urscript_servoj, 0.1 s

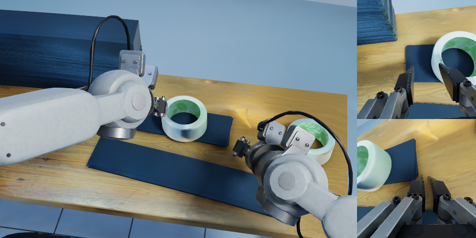R joints 15 59 -56 87 130 -4 48, 699 -3 41, 67 28 -68, -6 -90 -42, 10. L joints 130 57 -83 -81 -144 18 -38, 730 204 88, 62 2 -78, 5 -100 1, 35. Camera 104 17 806, 64 13 -76, 20 -98 0
servoj([0.2559, 1.0288, -0.9781, 1.5119, 2.2611, -0.0739, 0.8365]) # right
rq_move(229) # right
servoj([2.2643, 0.9957, -1.4420, -1.4113, -2.5112, 0.3116, -0.6645]) # left
rq_move(167) # left

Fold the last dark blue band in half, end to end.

servoj([0.2806, 0.9525, -0.9855, 1.6432, 2.2382, -0.1202, 0.9843]) # right
rq_move(185) # right
servoj([2.2307, 0.8174, -1.3827, -1.5628, -2.3866, 0.2979, -0.5715]) # left
rq_move(153) # left
